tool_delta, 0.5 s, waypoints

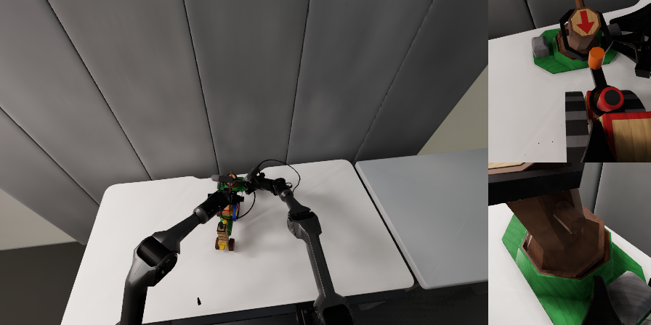R -20 979 713, -71 47 52, 59 0 81, 34. L -88 850 545, 7 78 62, 99 1 -12, 31. Camera 1007, -2 76 65, 100 3 0

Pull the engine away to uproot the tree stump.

R490504500499498502466 L496502497501498501469
